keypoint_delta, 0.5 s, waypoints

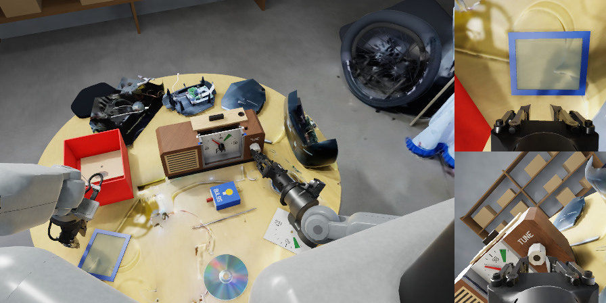R 90 804 624, -49 13 86, 68 67 29, 30. L -403 857 360, -17 99 3, -18 0 -98, 34. Camera 891, 0 79 62, 100 0 0

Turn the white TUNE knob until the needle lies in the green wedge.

R499497501510474509495523494 L500500500499500496501500505
